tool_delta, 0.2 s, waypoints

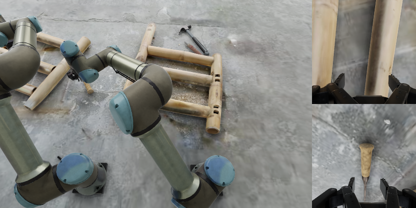R -411 859 703, -17 95 26, -85 0 -53, 54. L -754 835 797, 0 100 0, 25 0 97, 87. Camera 952, 2 85 52, 100 -2 0

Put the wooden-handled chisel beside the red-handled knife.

R510499536500500500499 L500500500500500500501
